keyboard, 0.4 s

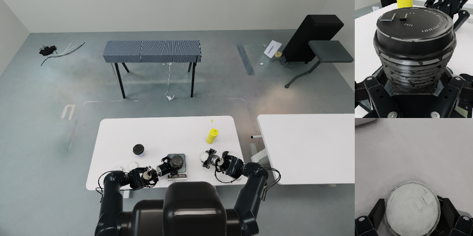R 224 1228 350, -30 86 41, 45 -24 86, 83. L 9 1187 291, 78 43 46, 51 0 -86, 84. Camera 1252, 1 87 49, 100 -1 0

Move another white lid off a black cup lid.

R> x15 L> x6
